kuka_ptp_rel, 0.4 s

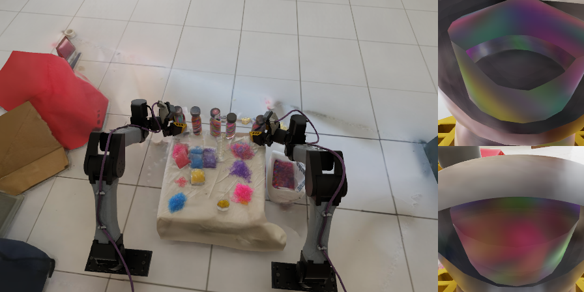R joints 4 134 79 29 -57 -20, 532 -134 68, 44 87 -24, 89 -46 -3, 54. L joints 1 138 88 19 64 27, 546 169 67, 39 -89 -23, -91 -40 2, 50. Camera -87 -27 971, 50 3 -87, 8 -100 1

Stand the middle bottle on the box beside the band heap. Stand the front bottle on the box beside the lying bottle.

R: PTP_REL {A1 -0.02, A2 -0.20, A3 0.12, A4 -0.41, A5 -0.32, A6 -0.01}
R: GRIP(49.2)
L: PTP_REL {A1 0.06, A2 0.18, A3 -0.39, A4 -0.28, A5 0.09, A6 0.12}
L: GRIP(46.4)
